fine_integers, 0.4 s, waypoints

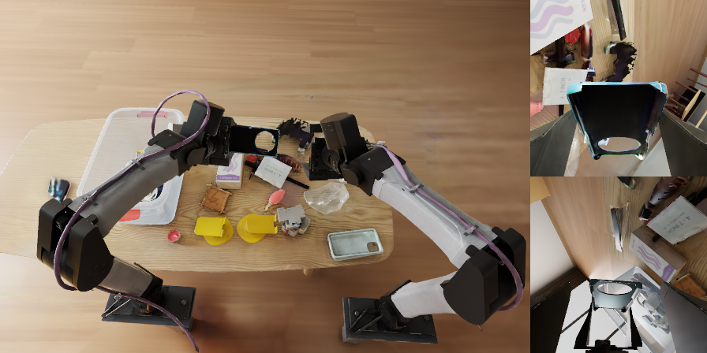R 360 -77 236, 74 19 -65, -66 -4 -75, 87. L 389 132 218, 74 -4 -67, 67 -7 74, 77. Camera -137 3 865, 54 3 -84, 6 -100 0
35974,-7680,23598,-17671,15584,-6085,8662,38926,13202,21790,17986,16515,7489,7696

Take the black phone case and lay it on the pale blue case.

37715,-5692,23811,-17367,15461,-6321,8698,39938,11577,21102,17453,16899,7721,6570
